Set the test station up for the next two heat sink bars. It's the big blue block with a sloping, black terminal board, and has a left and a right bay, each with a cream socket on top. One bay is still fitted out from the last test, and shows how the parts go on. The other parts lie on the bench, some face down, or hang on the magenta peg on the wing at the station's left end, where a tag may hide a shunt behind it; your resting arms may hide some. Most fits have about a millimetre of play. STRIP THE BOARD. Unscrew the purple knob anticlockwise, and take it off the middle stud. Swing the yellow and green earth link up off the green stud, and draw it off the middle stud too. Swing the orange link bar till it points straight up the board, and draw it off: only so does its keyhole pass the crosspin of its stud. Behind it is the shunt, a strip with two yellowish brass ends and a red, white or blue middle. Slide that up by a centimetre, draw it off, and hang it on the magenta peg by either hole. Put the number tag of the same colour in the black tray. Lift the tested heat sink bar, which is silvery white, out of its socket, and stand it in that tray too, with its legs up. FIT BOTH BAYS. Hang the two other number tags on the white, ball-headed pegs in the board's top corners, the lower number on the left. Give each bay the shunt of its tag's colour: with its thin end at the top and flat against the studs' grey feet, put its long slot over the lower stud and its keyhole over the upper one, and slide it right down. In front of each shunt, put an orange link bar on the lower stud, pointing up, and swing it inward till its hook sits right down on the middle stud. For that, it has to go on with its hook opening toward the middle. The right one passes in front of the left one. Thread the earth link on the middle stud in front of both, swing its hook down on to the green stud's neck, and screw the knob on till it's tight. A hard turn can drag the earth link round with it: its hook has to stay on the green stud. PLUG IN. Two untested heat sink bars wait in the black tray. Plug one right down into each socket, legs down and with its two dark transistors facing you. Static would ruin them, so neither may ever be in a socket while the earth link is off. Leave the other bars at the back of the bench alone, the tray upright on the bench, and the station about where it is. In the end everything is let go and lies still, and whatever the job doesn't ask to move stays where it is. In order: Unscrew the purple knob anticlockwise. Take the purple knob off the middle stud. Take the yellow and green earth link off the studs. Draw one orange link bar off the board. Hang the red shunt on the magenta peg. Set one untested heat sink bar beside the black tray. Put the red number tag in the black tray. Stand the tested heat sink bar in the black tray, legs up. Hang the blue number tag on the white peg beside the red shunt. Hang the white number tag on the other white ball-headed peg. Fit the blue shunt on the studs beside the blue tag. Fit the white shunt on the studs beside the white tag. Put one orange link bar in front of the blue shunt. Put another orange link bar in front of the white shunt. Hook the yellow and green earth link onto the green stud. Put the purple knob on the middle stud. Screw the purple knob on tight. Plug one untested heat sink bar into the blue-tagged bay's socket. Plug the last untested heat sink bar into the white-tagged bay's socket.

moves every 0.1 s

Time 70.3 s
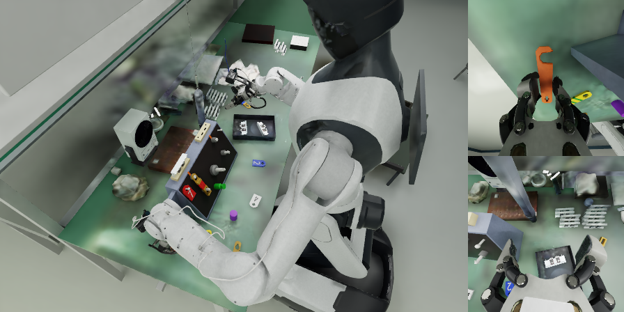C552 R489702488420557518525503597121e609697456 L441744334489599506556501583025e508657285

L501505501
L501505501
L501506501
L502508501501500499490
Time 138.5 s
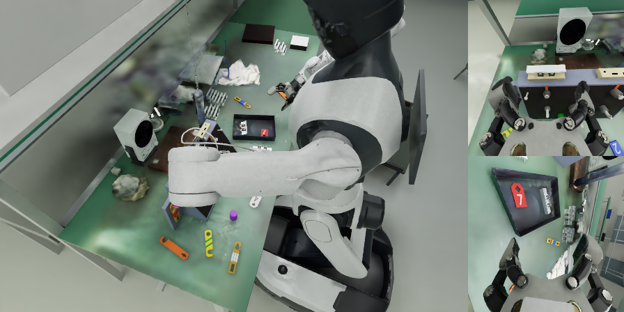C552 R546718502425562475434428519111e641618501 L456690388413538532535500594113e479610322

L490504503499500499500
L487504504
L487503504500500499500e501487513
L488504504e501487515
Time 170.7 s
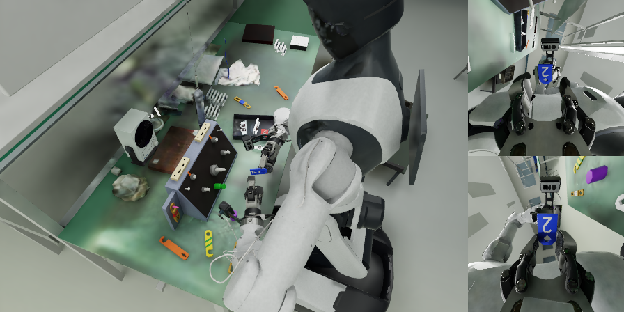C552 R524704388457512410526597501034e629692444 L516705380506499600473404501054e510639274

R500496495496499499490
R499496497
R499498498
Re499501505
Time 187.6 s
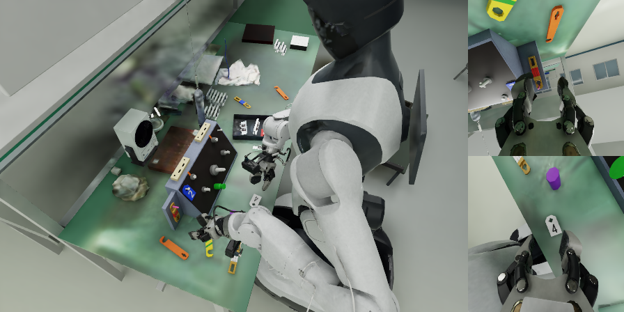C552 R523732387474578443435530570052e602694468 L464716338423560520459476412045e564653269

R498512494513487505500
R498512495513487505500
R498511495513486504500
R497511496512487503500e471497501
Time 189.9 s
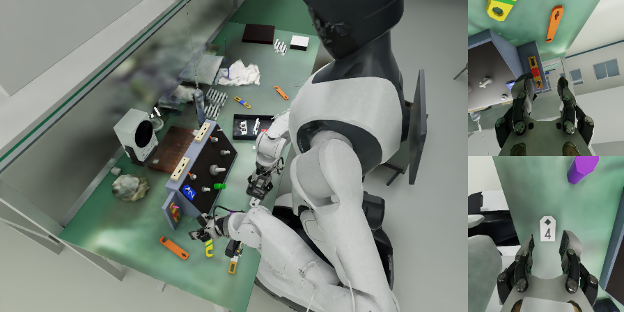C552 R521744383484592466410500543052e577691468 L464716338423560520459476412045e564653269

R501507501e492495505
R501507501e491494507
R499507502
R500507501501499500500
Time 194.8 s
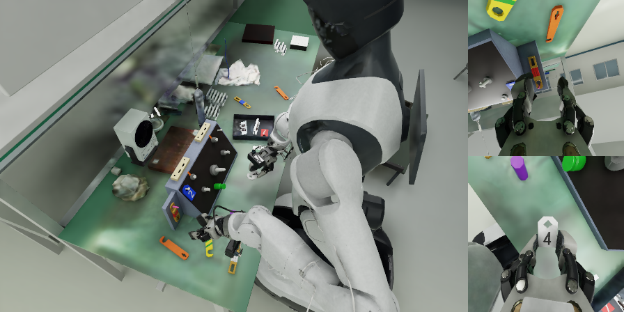C552 R519732406448578464440497580035e597680491 L464716338423560520459476412045e564653269

R489486529496517507490
R489486528496517507490
R488486527496516508490
R486487526497516509490
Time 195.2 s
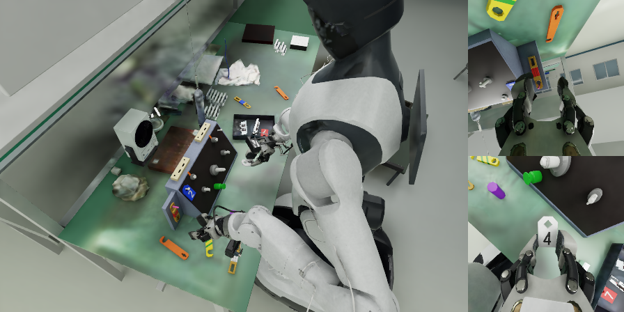C552 R513727417432569475462496593035e605677494 L464716338423560520459476412045e564653269

R486487526497516509490
R486487524497515509490
R485488523498515510490
R484489522499515511490e515510486
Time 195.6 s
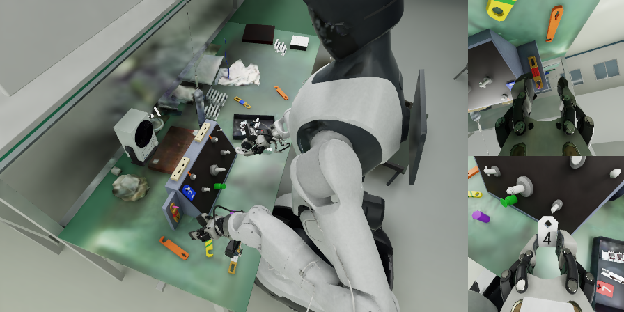C552 R506721428418557490485495599035e610678492 L464716338423560520459476412045e564653269

R485490521499515511490e516514481
R486490519498515511490
R485490518499514511490
R484490516500513512490
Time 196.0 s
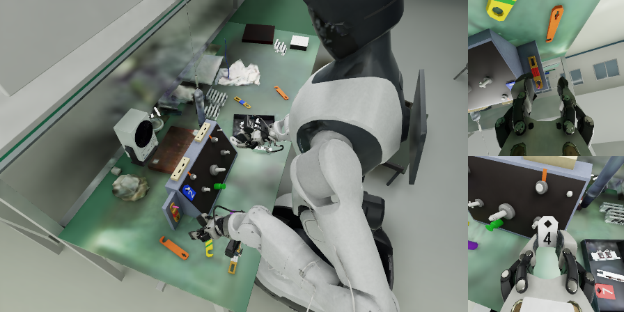C552 R500716436409542508507496600035e614683485 L464716338423560520459476412045e564653269

R485491514500512512490e515519465
R492496508500508507490e518516467
R495499508499508506490
R491495508500508508490
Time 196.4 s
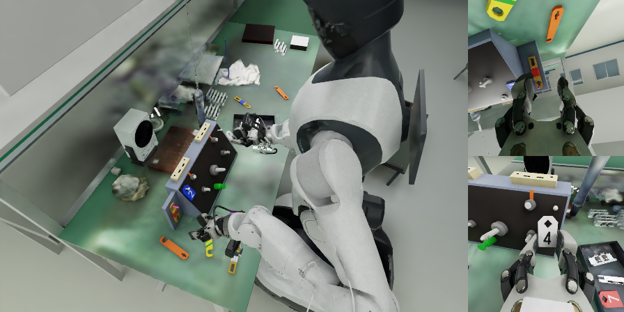C552 R495713440406529520520497598035e618689474 L464716338423560520459476412045e564653269

R491495508501507508490e508511470
R495497505501504505490e512508471
R498501505500505503490
R496498505500505505490
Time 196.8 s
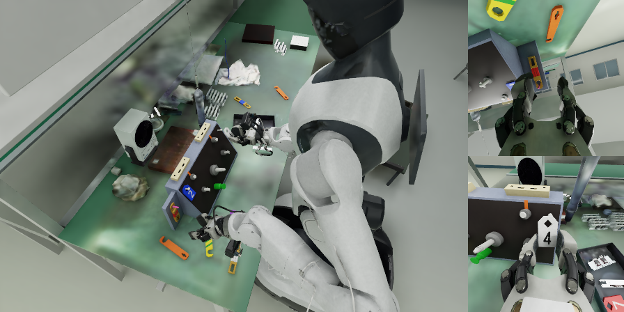C552 R493711442406522526526497597035e620691466 L464716338423560520459476412045e564653269

R494497504501504506490e506506474
R495498504501504505490e508505470
R497500505500505504490
R497499504500503504490
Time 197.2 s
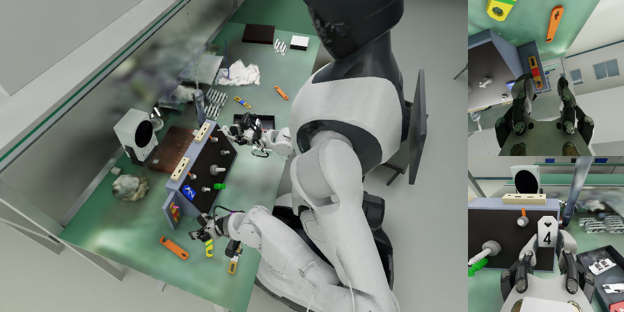C552 R490709444406513532532499595035e621694456 L464716338423560520459476412045e564653269

R498500502e503501486
Re504501488
hold
hold
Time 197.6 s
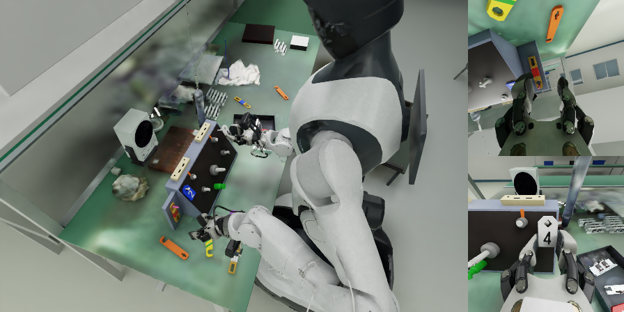C552 R490710444406512533533499594035e622694453 L464716338423560520459476412045e564653269

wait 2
R500501500
R499502499500500499490
R498503499
R498502499e503501486
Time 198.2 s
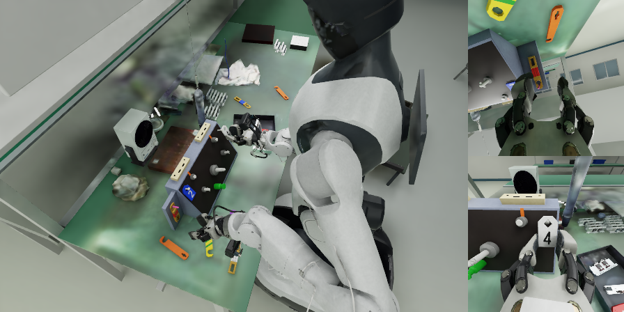C552 R489710444406512532532499595035e622694452 L464716338423560520459476412045e564653269

R498502500e504500483
R499503502
R499502502
R498501501
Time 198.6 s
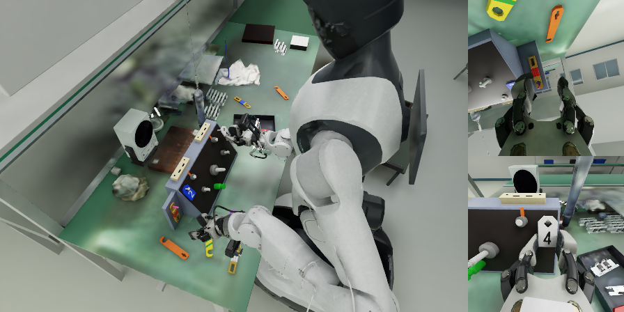C552 R489711444406513533533499595035e623694448 L464716338423560520459476412045e564653269

R498501501
Re501500494
Re501500494
hold
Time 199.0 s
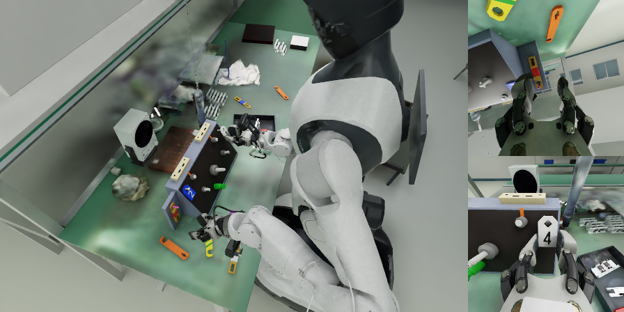C552 R488711444406513532533499595035e623694447 L464716338423560520459476412045e564653269

hold
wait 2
R499500500501500499490
R499501500
R498501501
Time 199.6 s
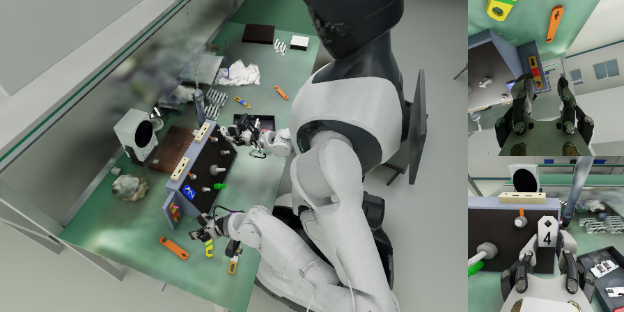C552 R488711444406513533533498595035e623694447 L464716338423560520459476412045e564653269

R498501501
R497500501e500500494
R497501501e500500493
R498502501
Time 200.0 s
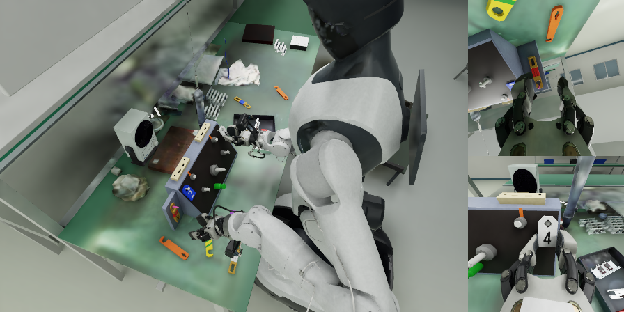C552 R487712445406513533533498594035e622695446 L464716338423560520459476412045e564653269

R498502501
R498501501
R497501501
R497501501
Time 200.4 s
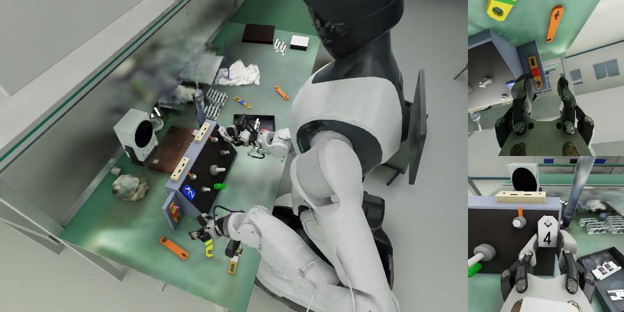C552 R487712445406513533533498594035e621695445 L464716338423560520459476412045e564653269

R497501501
R497501501
R497501501
R497501501
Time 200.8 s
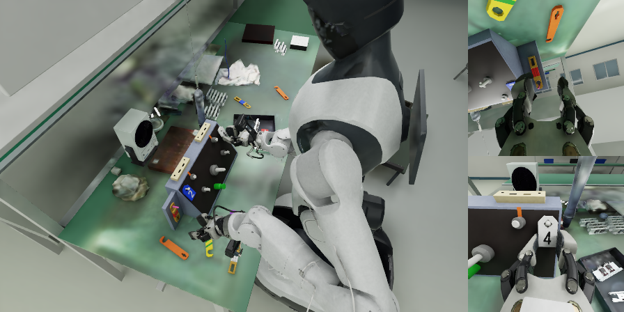C552 R486713445406513533533498594035e621695445 L464716338423560520459476412045e564653269

R497501501
R497501501
R497501501
R497501501
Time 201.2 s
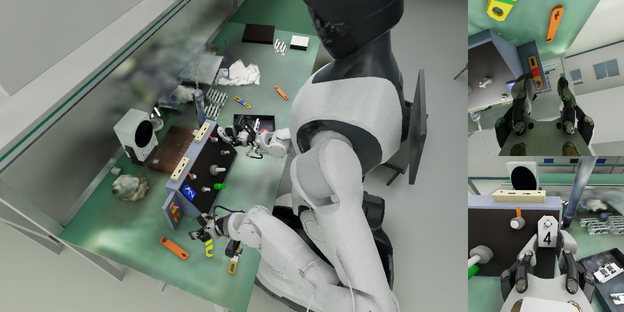C552 R485713445406513533533498594035e620695445 L464716338423560520459476412045e564653269

R497501501
R497501501
R497501501
R497501501
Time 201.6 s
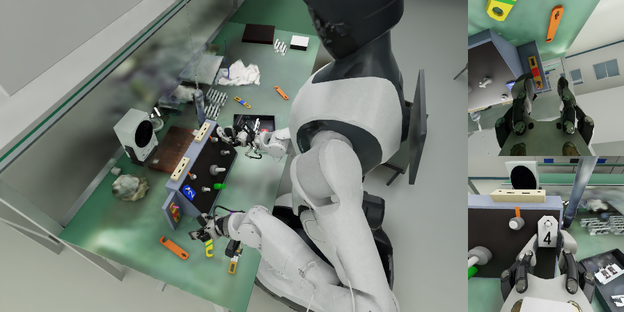C552 R484714446406513533533498594035e619695445 L464716338423560520459476412045e564653269

R497501501
R497501501
hold
hold
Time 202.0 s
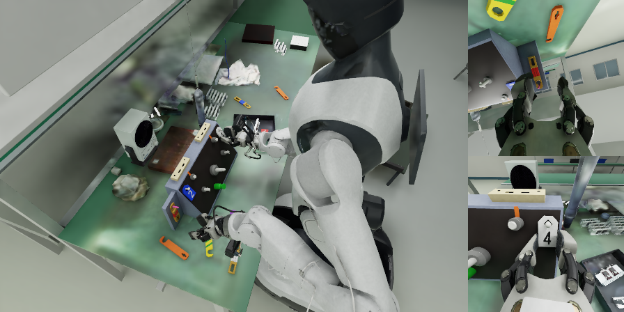C552 R483714446406513533533498594035e619696445 L464716338423560520459476412045e564653269

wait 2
R500500500500500500514
R500500500500500500513
R500500500500500500510
hold
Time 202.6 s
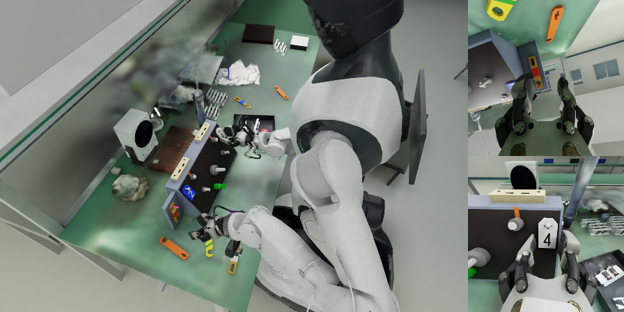C552 R483714446406513533533498594046e619696445 L464716338423560520459476412045e564653269

hold
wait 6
R505497499
R509494497
R514492495
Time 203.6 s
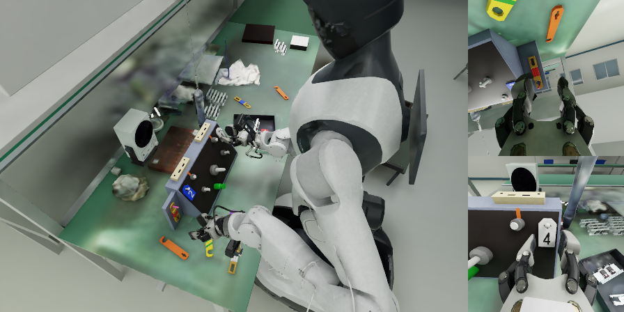C552 R485712445406513533533498594046e621695445 L464716338423560520459476412045e564653269

R517491493
R523493504496500494495
R528494515493501488495
R524492517495502490500
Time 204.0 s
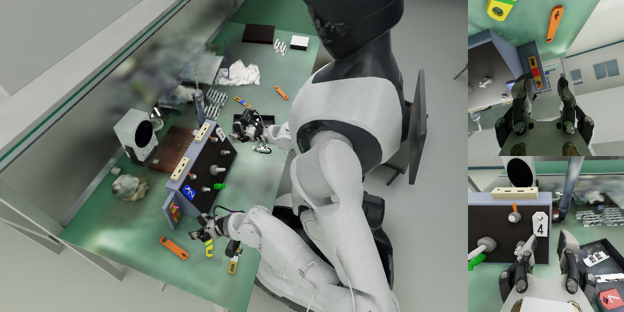C552 R495710448409525532533500594042e628692449 L464716338423560520459476412045e564653269

R518496521496502493500
R517502529495503492500e514492508
R517503534495503491500e513492509
R511501521497502495500
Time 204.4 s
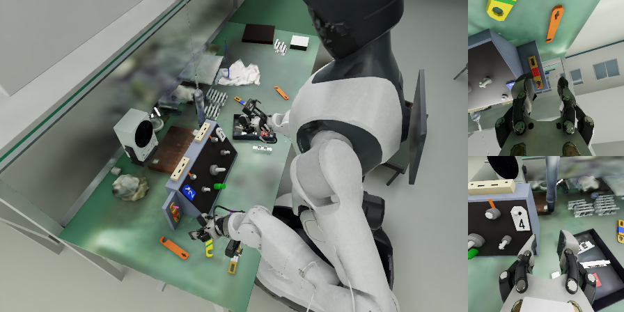C552 R501711458413537533537502593042e633689452 L464716338423560520459476412045e564653269

R507503522498502495500
R508509527496502493500
R509508536496503493500
R505504524497502495500
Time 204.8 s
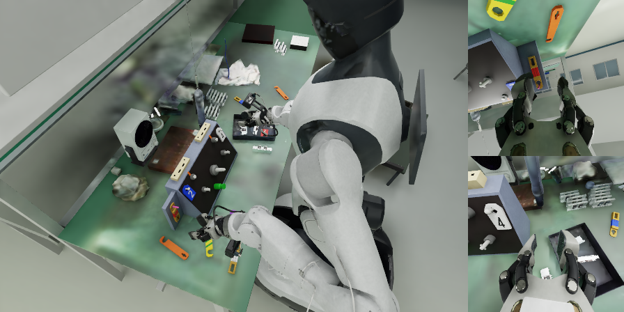C552 R504714469418547533540504592042e634688456 L464716338423560520459476412045e564653269

R504505524498503495500
R505508528496503494500
R506509536496503493500
R504505524498502495500
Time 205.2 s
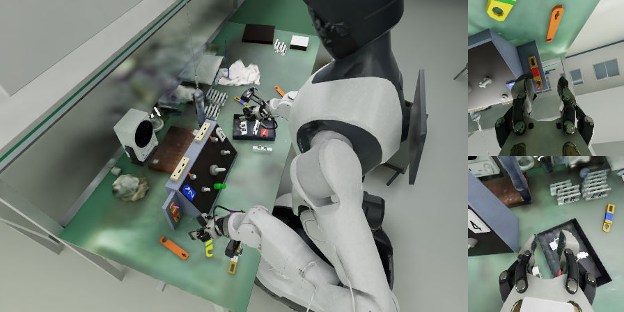C552 R507718480424556533543505590042e633687460 L464716338423560520459476412045e564653269

R503506525498503495500
R504511529495503493500
R504510537496504493500
R502505524498503496500
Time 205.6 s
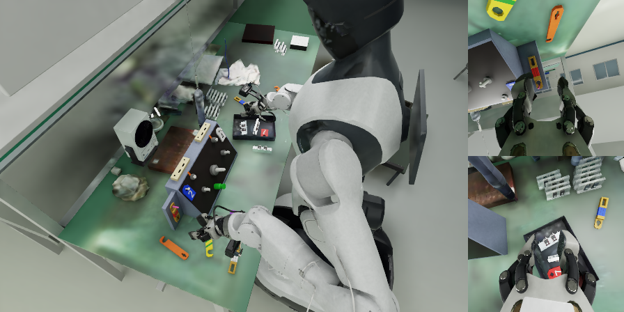C552 R508722491431564533548506588042e630688464 L464716338423560520459476412045e564653269

R501506523498503495500
R503511529495503493500
R503511537495504492500
R501506525498503495500
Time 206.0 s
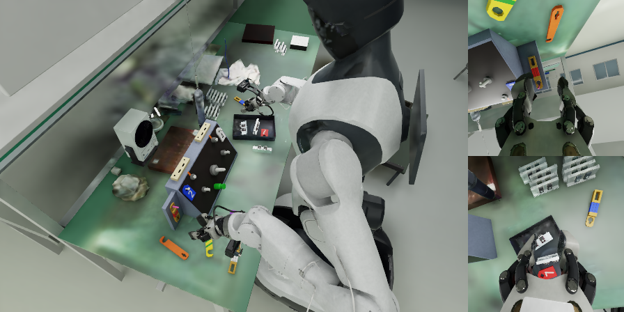C552 R510726501439573532552507585042e625688469 L464716338423560520459476412045e564653269

R500506524498503495500
R502511528495503492500
R502512536495504491500
R500506524497503495500
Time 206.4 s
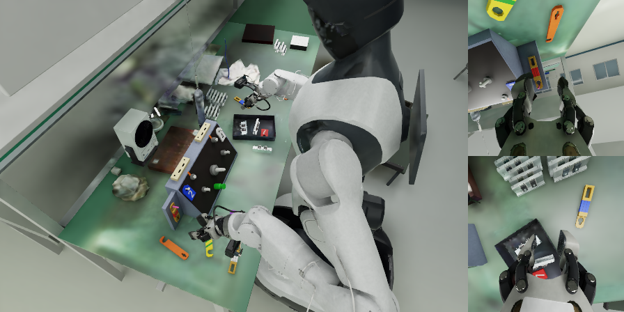C552 R511731512448580529556506582042e618688475 L464716338423560520459476412045e564653269

R500506524497503495500
R501511528495504492500
R501512536494505490500
R500512534494505490500
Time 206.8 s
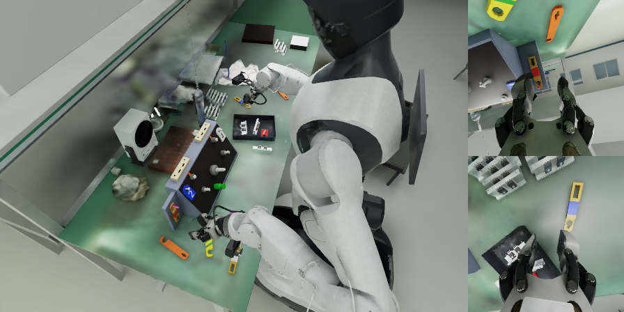C552 R512736523460588525562505579042e610687481 L464716338423560520459476412045e564653269

R500511532494505490500
R499509526495504492500
R498505518497503495500
R499505513497502495500e487489515
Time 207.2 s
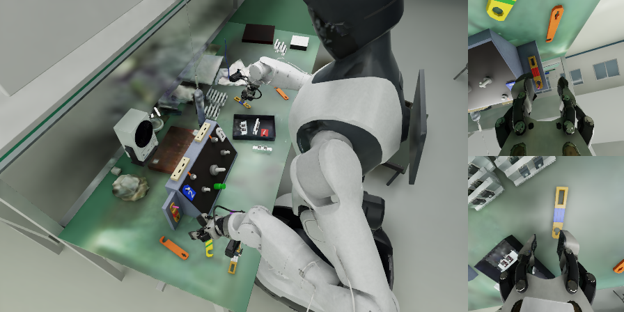C552 R512740532471593521566504575042e601684486 L464716338423560520459476412045e564653269

R500505512497502495500e487487516
R501504514498502495500
R500503510498502496500
R499503508498501497500
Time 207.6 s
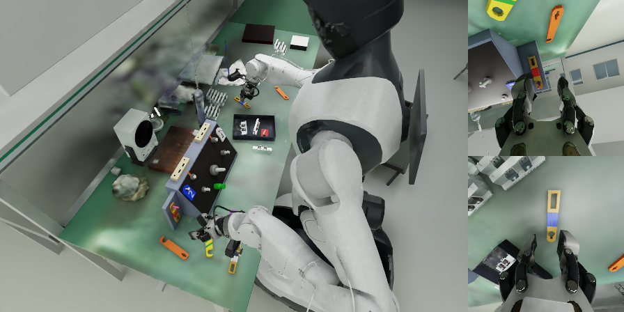C552 R512741537477595519568502573042e597681490 L464716338423560520459476412045e564653269

R499503507498501497500
R500503506498501497500e493490511
R499502506498501497500e494488512
R501501508500501497500
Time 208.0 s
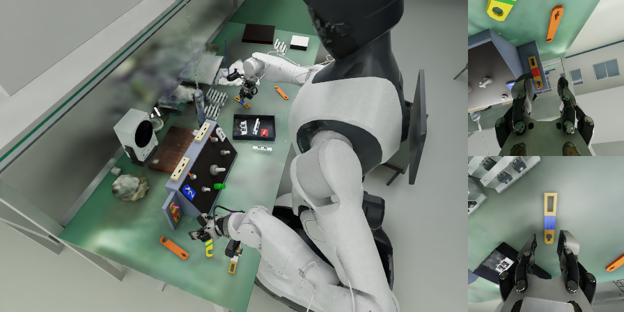C552 R512743539482597516569501572042e593678494 L464716338423560520459476412045e564653269

R500500504
hold
hold
hold
R501503501
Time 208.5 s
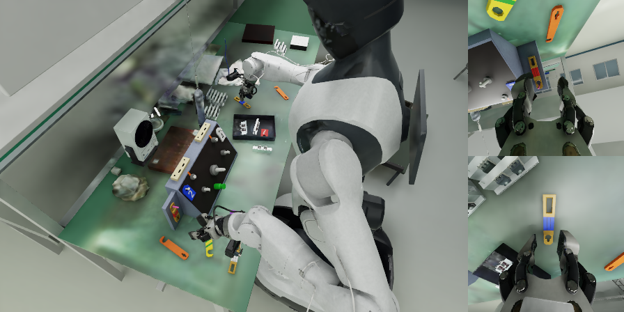C552 R512743540482597516569501572042e592677494 L464716338423560520459476412045e564653269

R501506501
R500507500
R500507499
R500507499499500500500e500496504
